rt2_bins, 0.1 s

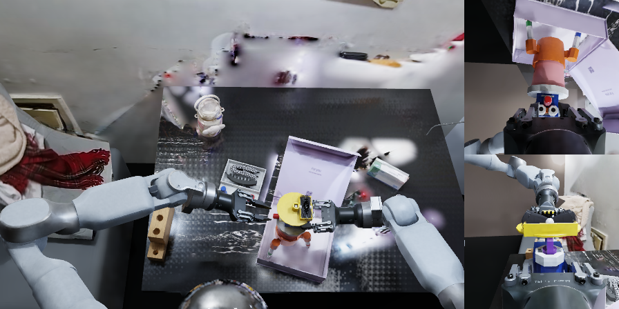R 394 -188 226, 3 98 -22, 100 -3 0, 48. L 397 -111 234, -5 -90 -43, 100 -2 -8, 34. Camera -31 -5 1344, 49 0 -87, 3 -100 1

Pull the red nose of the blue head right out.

0 128 128 128 128 128 128 242 128 126 127 128 128 128 171
